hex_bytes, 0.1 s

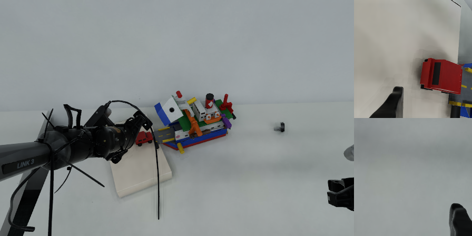R 311 412 199, -5 79 61, 100 0 9, 20. L -130 483 387, 17 74 65, 71 -55 44, 97. Camera 585, -2 73 68, 100 3 0

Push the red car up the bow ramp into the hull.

800800800800800800CE78067FD7FF7F97FE80A03A
